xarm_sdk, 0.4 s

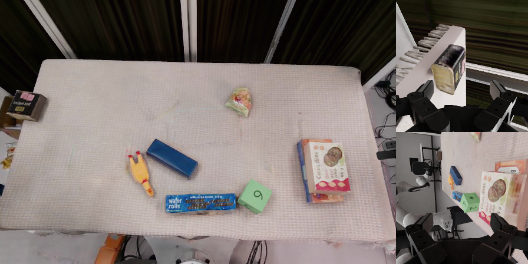R 413 -463 212, -10 90 -42, 4 -42 -91, 85. L 487 651 84, 80 -53 -28, 32 -2 95, 85. Camera 181 -4 868, 36 1 -93, 6 -100 1
right.set_servo_cartesian([413.3, -463.0, 212.1, -114.7, 0.3, 6.0])
right.set_gripper_position(849)
left.set_servo_cartesian([486.9, 651.3, 84.2, 106.5, 8.6, 59.0])
left.set_gripper_position(849)

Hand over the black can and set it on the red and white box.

right.set_servo_cartesian([413.3, -463.2, 212.2, -114.7, 0.2, 6.0])
right.set_gripper_position(850)
left.set_servo_cartesian([500.3, 658.5, 50.4, 95.7, 1.4, 56.8])
left.set_gripper_position(850)
